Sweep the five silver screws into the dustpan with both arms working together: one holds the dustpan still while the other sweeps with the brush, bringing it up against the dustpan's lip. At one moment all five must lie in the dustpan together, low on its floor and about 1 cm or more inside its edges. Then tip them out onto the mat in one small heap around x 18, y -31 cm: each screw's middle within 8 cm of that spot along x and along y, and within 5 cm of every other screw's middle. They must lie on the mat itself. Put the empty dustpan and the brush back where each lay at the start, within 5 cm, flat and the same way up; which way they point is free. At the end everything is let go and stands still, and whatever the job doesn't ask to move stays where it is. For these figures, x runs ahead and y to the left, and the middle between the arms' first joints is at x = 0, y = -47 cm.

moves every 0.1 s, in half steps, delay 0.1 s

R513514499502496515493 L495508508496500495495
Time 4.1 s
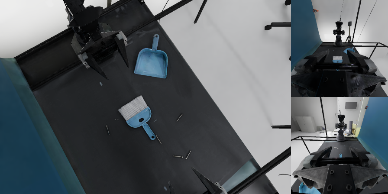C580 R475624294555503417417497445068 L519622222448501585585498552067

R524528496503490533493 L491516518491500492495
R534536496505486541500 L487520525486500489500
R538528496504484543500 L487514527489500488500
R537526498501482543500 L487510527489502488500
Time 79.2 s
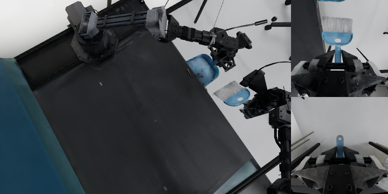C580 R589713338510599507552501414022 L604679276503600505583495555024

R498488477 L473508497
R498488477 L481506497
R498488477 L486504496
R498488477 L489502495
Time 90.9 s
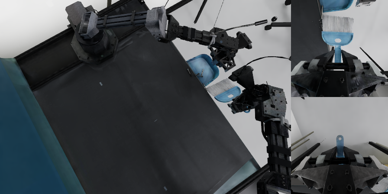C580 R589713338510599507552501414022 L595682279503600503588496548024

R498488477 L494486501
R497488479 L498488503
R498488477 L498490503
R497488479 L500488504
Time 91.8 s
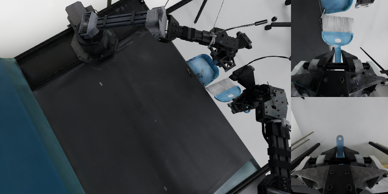C580 R589713338510599507552501414022 L594680279502600504588496547024

R497488479 L501496503
R497488479
R498488477
R497488479
R498488477 L491500496501508498490
R497488479 L479498491501514498490
R497488479 L472502484498518499490
R497488479 L468508479497518501490
R497488479 L470510481497518501490
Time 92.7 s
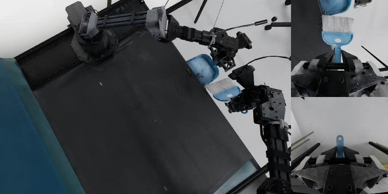C580 R589713338510599507552501414022 L590679278503600505592495539024

R497488479 L471510482497520501490
R497488479 L469510485497522501490
R497488479 L468510487498522499490
R497488479 L471510493498522499490
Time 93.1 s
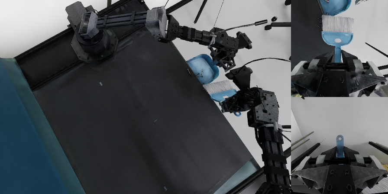C580 R589713338510599507552501414022 L585679276503600505597495526024

R499488480 L472510499498524499490
R497488479 L476510504497522501490
R497488479 L480510509496520500490
R497488479 L485510519496514500490
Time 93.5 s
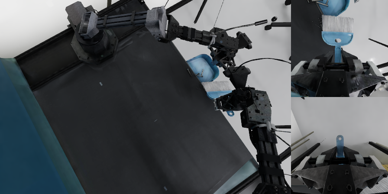C580 R589713338510599507552501414022 L580678277504600504599495511024

R497488479 L490514527496510500490
R497488479 L496520517496506500490
R497488479 L501522506
R497488479 L498496485496506500490
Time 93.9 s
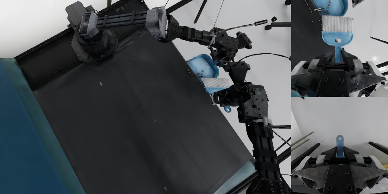C580 R589713338510599507552501414022 L578677281504600504600495505024

R497488479 L494472468496508500490
R497488479 L497474472497506501490
R497488479 L497488482
R497488479 L498506489
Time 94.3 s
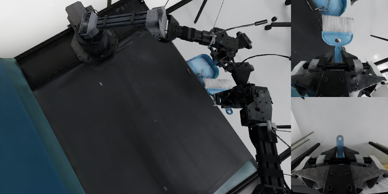C580 R589713338510599507552501414022 L577673278504600504600496502024

R497488479 L498512492
R497488479 L500510493
R497488479 L503510492
R498488477 L499508494
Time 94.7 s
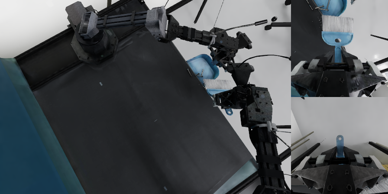C580 R589713338510599507552501414022 L577673277504600504600496502024

R497488479 L500506496
R497488479 L501504498
R497488479 L501504498
R497488479
R497488479
R497488479
R497488479
R498488477 L472500489501508503490
R498488477 L445498479503516507490
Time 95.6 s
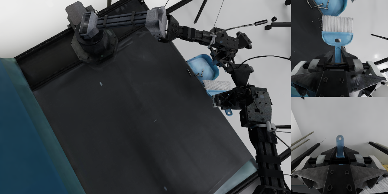C580 R589713338510599507552501414022 L577674276504600502600496501024

R498488477 L430492479506516506490
R498488477 L423488479507516504490
R497488479 L422490476506518502490
R497488479 L431492477506518502490
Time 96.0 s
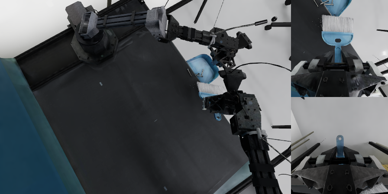C580 R589713338510599507552501414022 L565674272501600504599499489024

R497488479 L430496476506518499490
R497488479 L431498475506518499490
R497488479 L434498477506516499490
R497488479 L456498486504508498490
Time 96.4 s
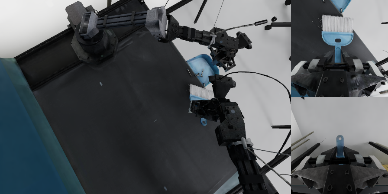C580 R589713338510599507552501414022 L553673267502600506597500476024

R497488479 L467500488504508498490
R497488479 L472500489504508498490
R497488479 L472500489503508499490
R497488479 L472500492503506499490
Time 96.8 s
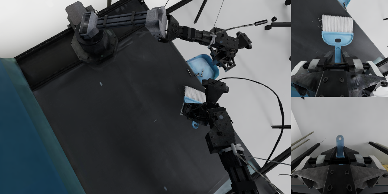C580 R589713338510599507552501414022 L546673265503600508595500470024

R497488479 L480500494
R497488479 L484502495501504498490
R497488479 L484502495
R497488479 L484502495501504498490
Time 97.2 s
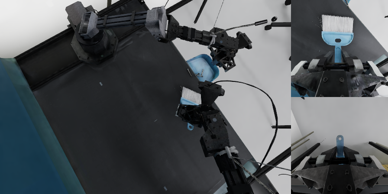C580 R589713338510599507552501414022 L542674263503600508594500466024

R497488479 L483500496
R497488479 L487498499
R497488479 L494500498
R497488479 L500500500
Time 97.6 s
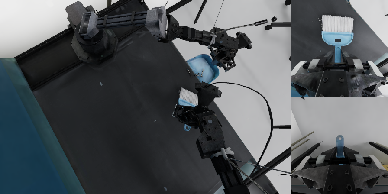C580 R589713338510599507552501414022 L539674263504600508594500465024

R497488479 L502500501
R497488479
R497488479
R497488479
R497488479
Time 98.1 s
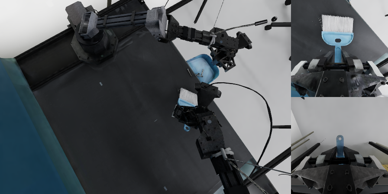C580 R589713338510599507552501414022 L539674262504600509594499465024

R497488479
R497488479
R497488479 L524502492501486498490
R498488477 L547504483502472497490
R497488479 L569506478503464495490
R497488479 L580506475503464495490
